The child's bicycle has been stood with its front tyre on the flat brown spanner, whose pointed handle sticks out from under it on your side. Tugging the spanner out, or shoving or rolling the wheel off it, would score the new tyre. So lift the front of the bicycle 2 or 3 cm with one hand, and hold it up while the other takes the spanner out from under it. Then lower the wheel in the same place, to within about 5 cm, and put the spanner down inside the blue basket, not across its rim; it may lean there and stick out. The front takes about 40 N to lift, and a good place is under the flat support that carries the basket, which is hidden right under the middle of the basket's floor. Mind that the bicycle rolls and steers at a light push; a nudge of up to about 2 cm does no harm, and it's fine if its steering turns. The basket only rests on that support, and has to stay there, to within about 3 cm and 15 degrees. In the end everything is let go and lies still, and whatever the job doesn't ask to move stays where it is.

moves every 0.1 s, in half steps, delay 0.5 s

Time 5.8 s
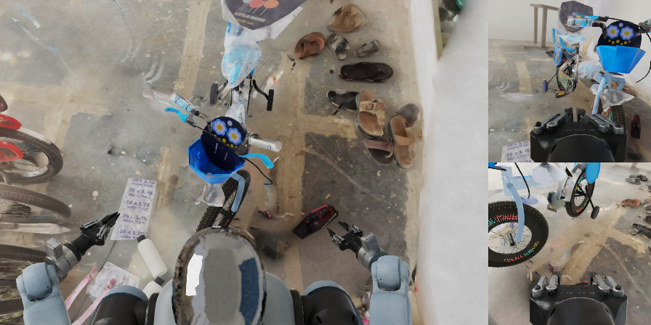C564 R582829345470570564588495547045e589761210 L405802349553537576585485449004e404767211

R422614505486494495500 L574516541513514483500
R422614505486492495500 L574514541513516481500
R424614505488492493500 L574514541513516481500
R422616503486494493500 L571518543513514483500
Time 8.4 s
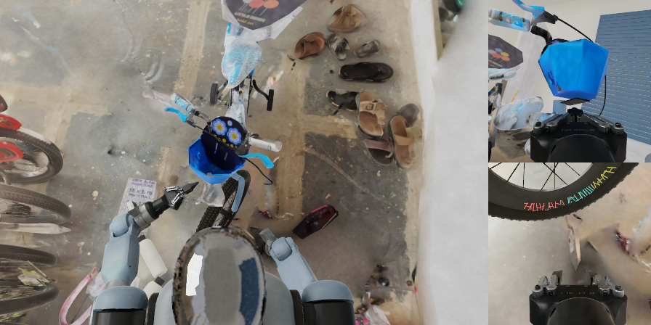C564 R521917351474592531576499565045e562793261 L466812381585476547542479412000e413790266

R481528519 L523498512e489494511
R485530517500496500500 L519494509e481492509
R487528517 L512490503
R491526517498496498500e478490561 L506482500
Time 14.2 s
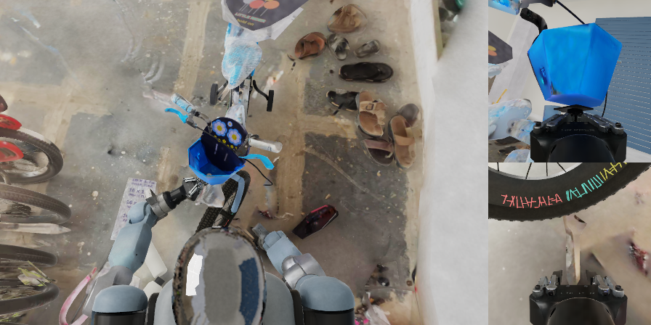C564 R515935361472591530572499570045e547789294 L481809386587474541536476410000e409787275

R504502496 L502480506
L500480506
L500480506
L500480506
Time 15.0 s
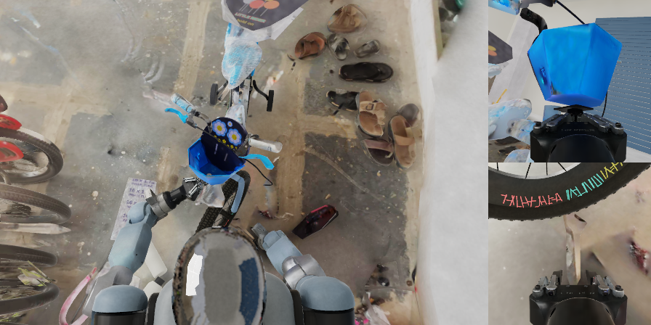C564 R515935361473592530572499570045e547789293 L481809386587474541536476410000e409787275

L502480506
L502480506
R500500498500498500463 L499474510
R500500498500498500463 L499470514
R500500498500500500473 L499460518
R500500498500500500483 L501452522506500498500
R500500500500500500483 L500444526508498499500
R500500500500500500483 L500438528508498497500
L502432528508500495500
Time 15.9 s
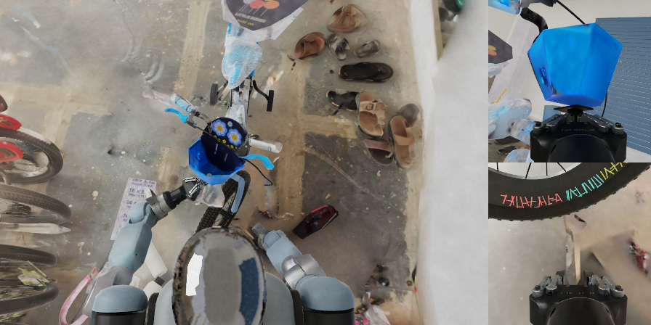C564 R515935361472592529572499570030e547789293 L481809386587474541535475410000e409787275

L500430524510500495500e485490517
L500426524512498495500e483490515
L501424522512498495500
L503430518512500495500
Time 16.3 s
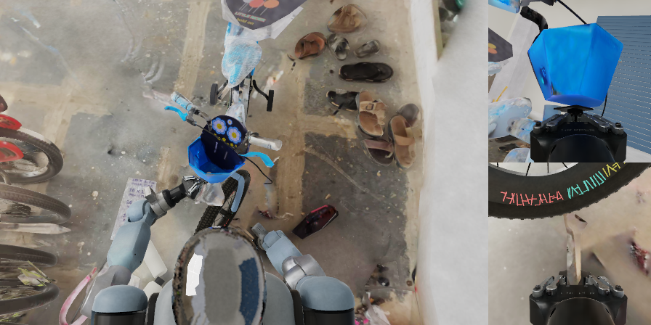C564 R515935361472592529572499570025e547789293 L481807387588476542536474410000e408787275

L501436516512500493500
L501442514510500493500
L501444514510500493500
R508494495 L501444514512500493500
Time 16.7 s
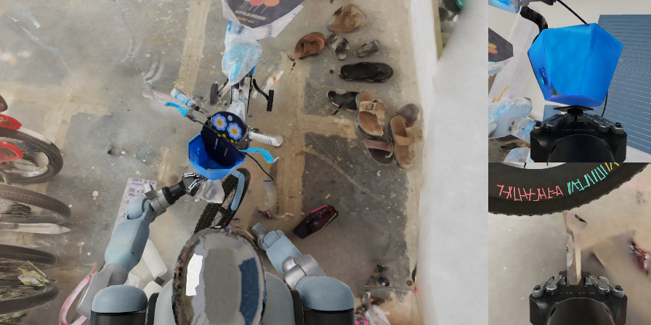C564 R515935361472592529571499570025e547789293 L481805389588477542536473411000e405786276

R515486487 L501444514512500493500
R534482476 L501444514512500493500
R538480470e574504443 L501446516510500493500
R546476465e582498441 L499448516510498493500
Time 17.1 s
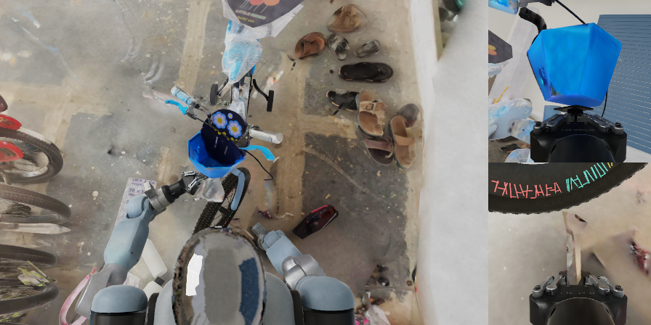C564 R515935361472592529571499570025e548790292 L481803390588477542536473411000e405785276

R547470461 L499448516510498493500
R526472476 L499448516510498493500
R511454487504498502490 L499454514510498493500
R507434492506496502490 L499460514510498493500
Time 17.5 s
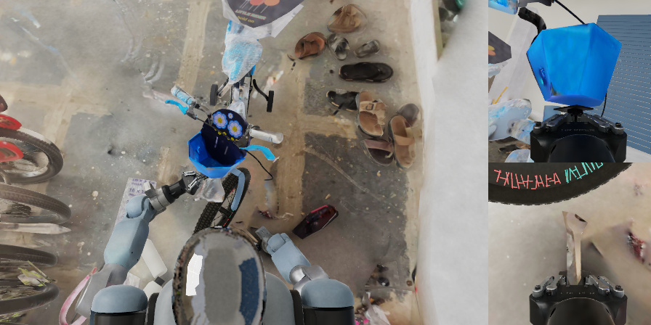C564 R519934357473592528571499570025e554791285 L481803389588477542535474410000e405785276

R510424493506494502490 L497464514510498493500
R498426496514482501490 L495472508508498495500
R488426501522470497490 L496476504508498495500
R484428497524466496490 L496480504508498495500
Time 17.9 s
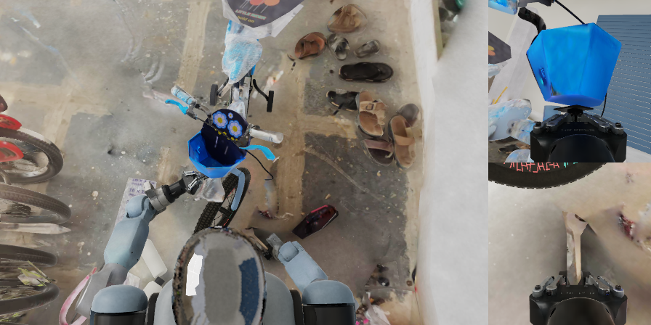C564 R530929348474592528571499570025e570790272 L481803389588477541535474410000e405785276

R484428497524466498490 L496486502508498495500
R484426497522466497490 L498486504506498494500
R486428495522466495490 L498486506506498494500e499498510
R482426497524466496490 L498490506506498494500e497496510
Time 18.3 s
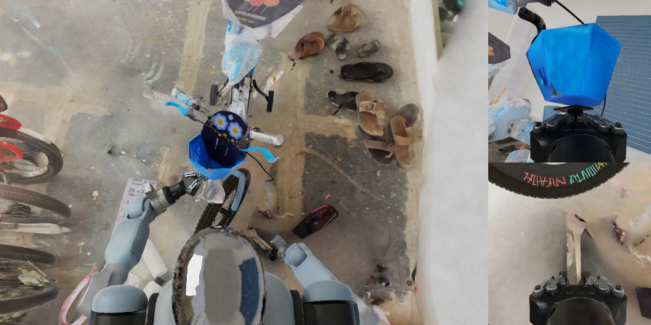C564 R533916345472591532565494576025e582786262 L481804388588476541535475410000e406786276

R482428495524466496490 L498492506506498496500
R484428495522466497490 L497490512506498496500
R486430495522466497490 L497500510
R488430495524466496490e539462490 L499510510
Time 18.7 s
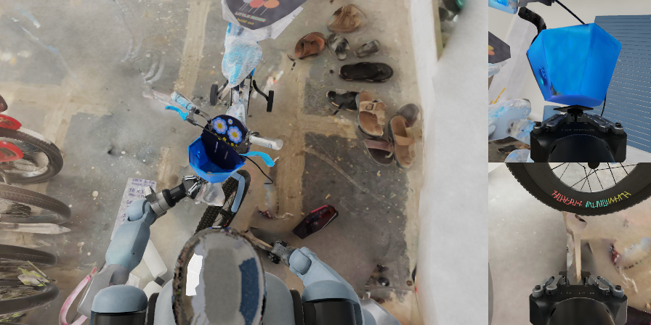C564 R532905343468587537547481586025e593780258 L481807387588475540535476409000e406786276

R484430493522466495490e537462490 L497522508
R484428493522466497490 L490522505
R488426495524466496490 L482520501
R486428493522468495490 L476520494496498506500e476492492
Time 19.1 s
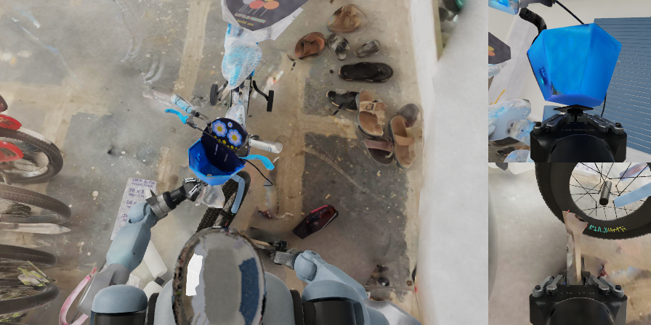C564 R531891342462582542524465590025e603772256 L481809385587473540535476409000e406786277

R480426495522468497490 L472520494496496506500e471490488
R480422503524470498490 L472520494496496506500
R480422505526474498490 L476522492496496504500
R480436505520482499490 L480522495496498504500
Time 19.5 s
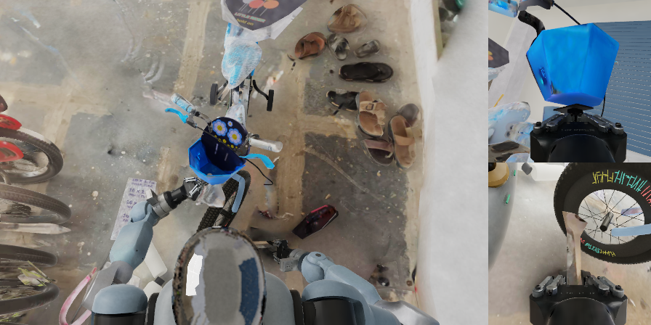C564 R530877340453576545497448585025e612763256 L481809386587470539534478408000e408786279

R478438501518484499490 L480524495496498506500
R478430505522480499490e516470495 L476524494496498506500
R482438505520482499490e512476495 L478526495494496506500
R484438507520482499490 L478526495494496506500
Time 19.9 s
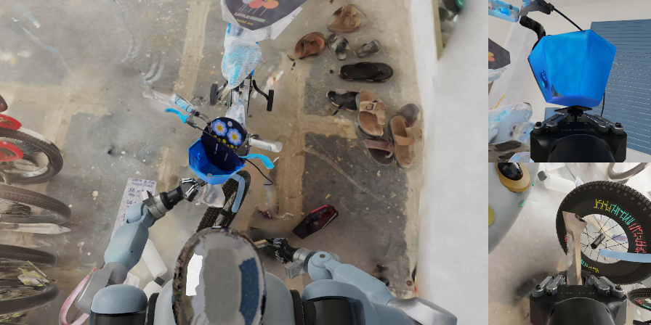C564 R528863339447571546478435573025e619754257 L478808385587471540535479409000e405785278

R482430507522480499490 L476528494494498506500
R482438507520484499490 L478528495494498506500
R482436507520482499490 L478530495494496506500
R480428505522478497490 L476530492494496506500e478490493
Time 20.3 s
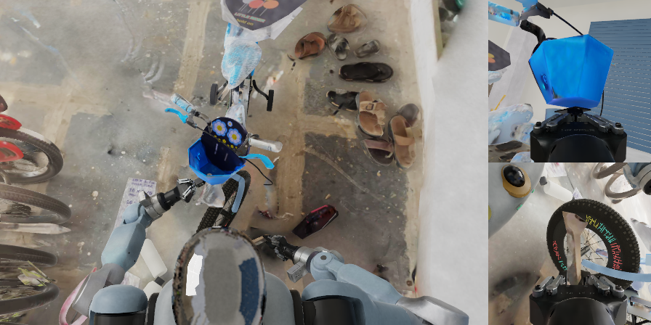C564 R525852340442566548468427561025e623748257 L476808384587471540535480409000e403784277

R483438509520482499490 L478530493494496506500e478490495
R479434509520482499490 L480532493494498506500
R482430507522480497490 L481534491494498506500
R483434509520484499490 L479534491494498506500
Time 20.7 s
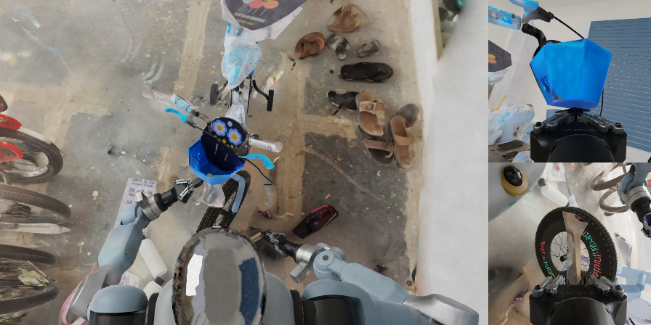C564 R522839340436559550460420544025e626741258 L473807383587471540536480409000e401784276

R482436507520482499490 L479534491493498508500
R482428507524478498490 L479536489492498507500
R483436509520482499490 L479536491492498507500
R482436507520484499490e506478500 L479538491492498505500
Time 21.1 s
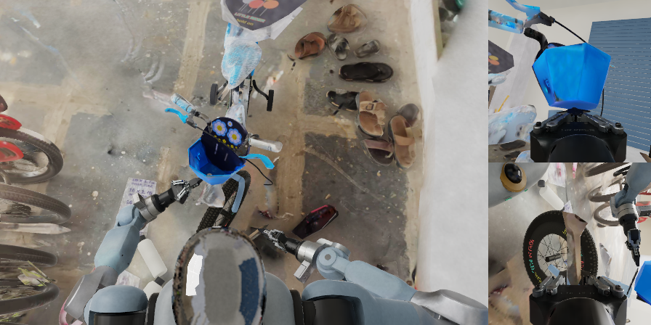C564 R520830341432555549454416529025e628736260 L471807383586472541537480409000e399782275

R482428507524480498490 L479538489492498507500
R484436505520482499490 L479540489492498507500
R483440509522490499490 L481542487492498507500
R481430513526496498490 L481544487492498507500
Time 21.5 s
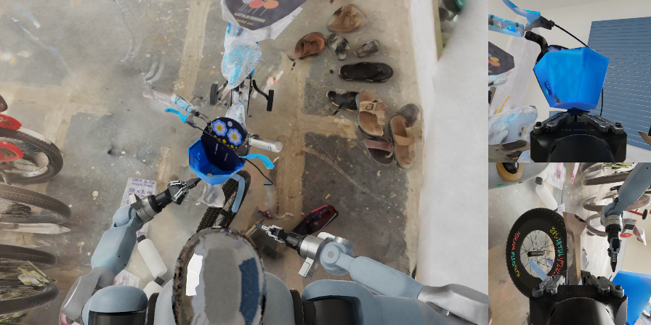C564 R517817342426549547449414509025e631728262 L469806382587472541537481409000e397782274

R479428509526496498490 L479544487492498507500
R478428507526494498490 L479540487492498507500
R479426511528494498490 L479542485492498507500
R479430511526496500490 L479542487492498507500
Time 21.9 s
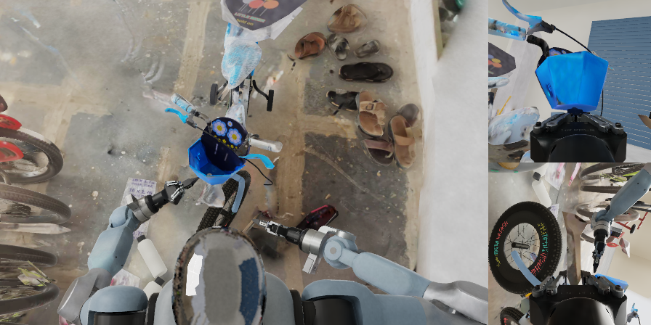C564 R514804343421543545448415489025e632722263 L466806382587472542538482409000e395781273

R479430511526496500490 L481542487492498507500
R481428511528496498490 L479540487492498507500
R481432511526496498490 L481542487492498505500e482490493
R486456505516498499490 L485542489492498505500e486490495
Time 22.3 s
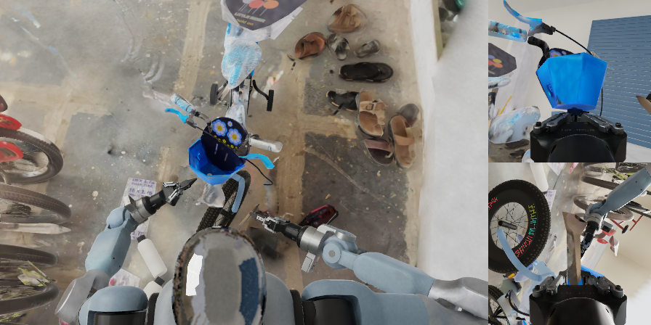C564 R512793345421537550446420474025e633717264 L464806381587473542538482409000e394780272

R490464505512498499490 L489546487490500507500
R492464507514498499490 L485542491492498507500
R490462507514498499490 L485540491492498507500
R492468505510498499490 L487540489492498507500
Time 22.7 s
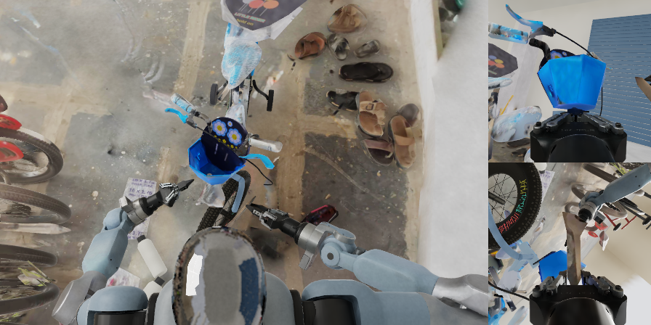C564 R508779348421528554446427458025e633713265 L461806380587474543539483410000e393780271

R492472503510498501490 L487542489492498507500
R494478504508498501490 L489542491492498507500
R494482502506498500490 L489542491492498505500
R494480502506498500490 L489542491492500505500
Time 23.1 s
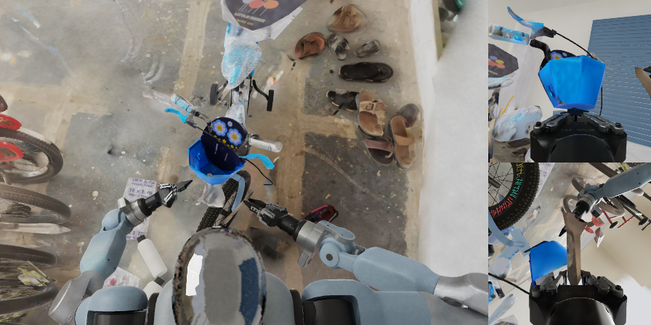C564 R506771349420523556445433449025e633711265 L460806379586474543539483410000e391778271

R496482504506498500490 L489542489490498507500
R496482504506500498490 L493530492492498505500
R496484504506500498490 L494516494
R494486500 L496512496
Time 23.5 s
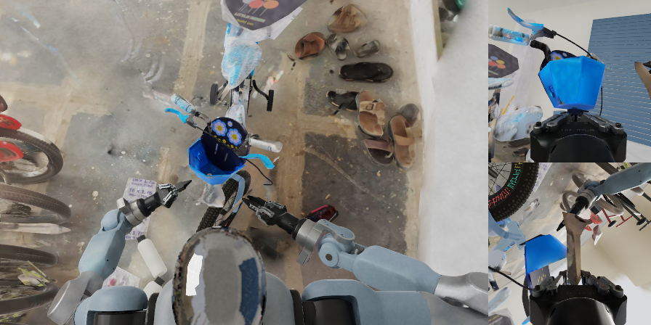C564 R505768349420521556446436445025e633710266 L459806379586474543540483410000e391778270

R498490502 L496512498
R498492502 L496512498
R498494502 L496512498
R498494502 L496512498
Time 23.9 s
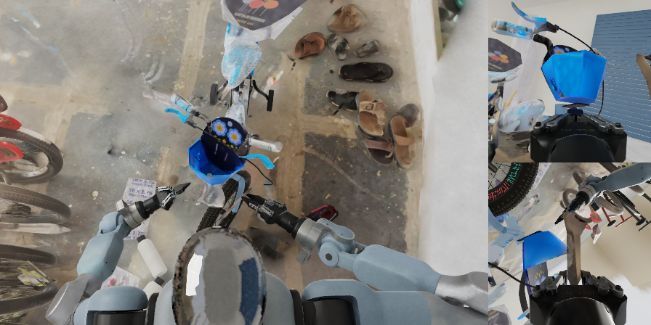C564 R505766350420520556445438444025e633709266 L458809378587477545541481411000e390778269

R498494502 L498508498
R498496500 L500504498
hold
hold
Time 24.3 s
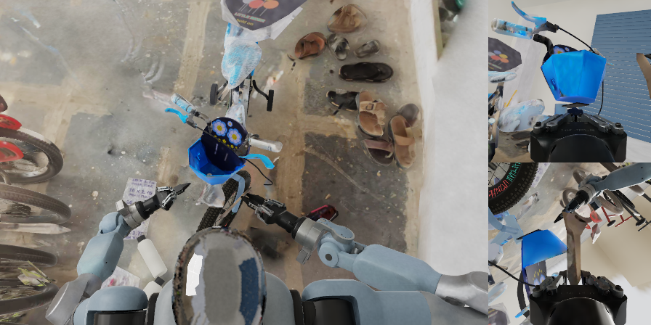C564 R505765350420519557445439443025e633709266 L458810378587478545541481411000e390778269

hold
hold
R492462505516498499490
R481424513532496498490
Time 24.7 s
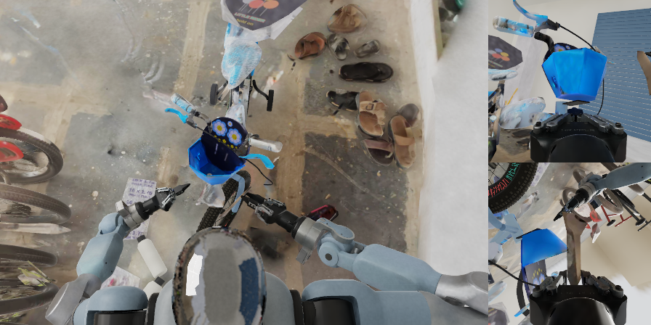C564 R504764350420519557445439442025e633709266 L458811378587478545541480411000e390778269

R475412520538494496490
R474418526538496496490
R471442538533506490490
R467464544529514486490
R459476549529518488490
R456490555527520488490e434670522
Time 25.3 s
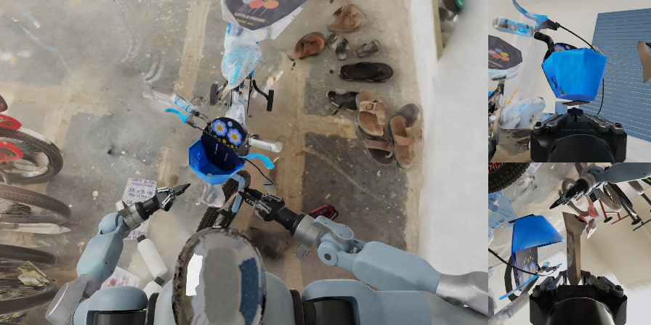C564 R502755351418511557446449433025e633711266 L458811378587478545541480411000e390778269

R474496534514512493490
R476500537514512493490
R469506550523518485490
R463520550521518487490
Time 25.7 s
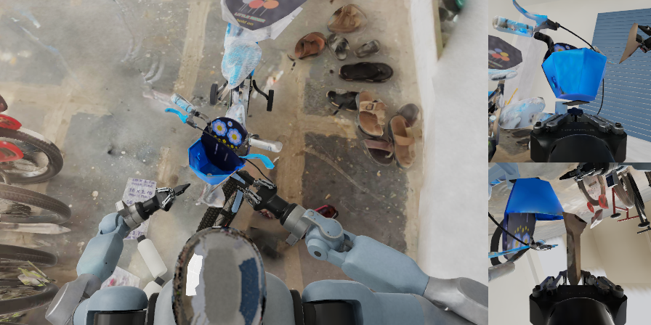C564 R495745359422504563439472426025e630730266 L458811378587478545541480411000e390778269

R469534544519516487490
R480562529508508493490
R491578515
R499562508
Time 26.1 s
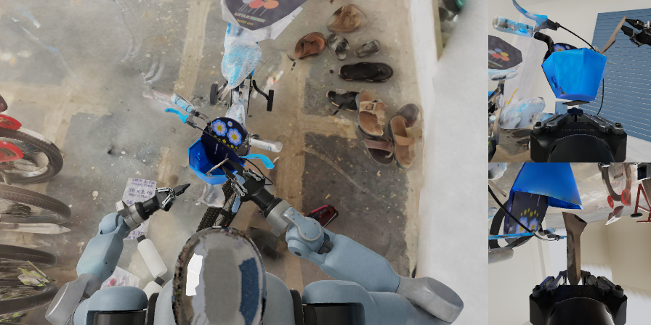C564 R489744368430500571429489430025e620753270 L458811378587478545541480411000e390778269

R500560504
R500558500
R502564500
R502552500
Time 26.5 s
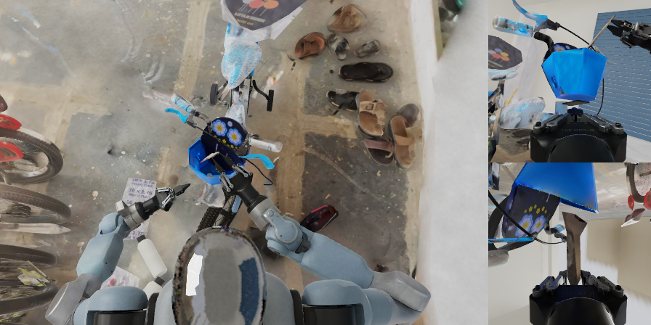C564 R483751375436495577423501436025e609766275 L458811378587478545541480411000e390778269

R502542500
R502538500e503496508
R502528500e505492512
R502522502
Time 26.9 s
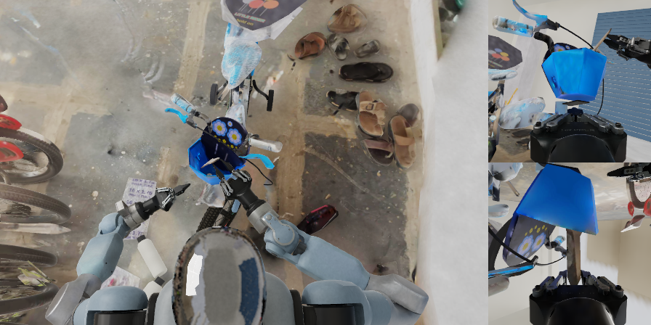C564 R483761375436496577423501436025e609767273 L458811378587478545541480411000e390778269

R502518502
R502518502
R502516500
R502518500e503494510
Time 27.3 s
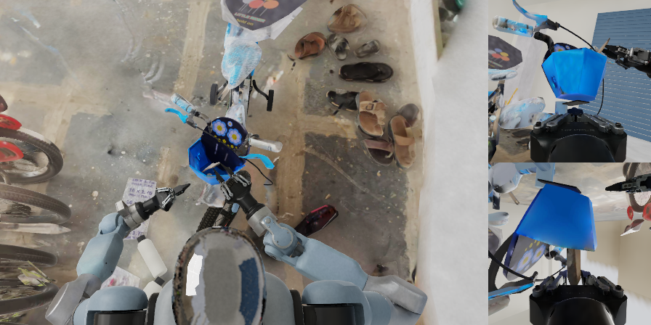C564 R483768375436496577423501436025e608767272 L458811378587478545541480411000e390778269

R502518500e505492514
R504516502
R502510500
R502506500
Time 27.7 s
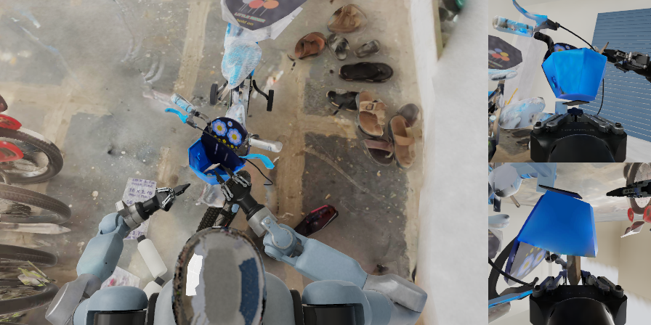C564 R483771376436496577423501436025e609767273 L458811378587478545541480411000e390778269

R502504502
R502504502
hold
hold
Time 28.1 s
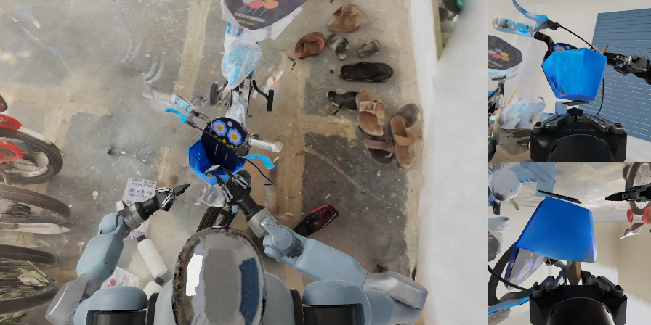C564 R483773375436496577423501436025e609766275 L458811378587478545541480411000e390778269

R502500500500502500525
R502500500500502500525
R498502498500500500521
R498502498500500500506
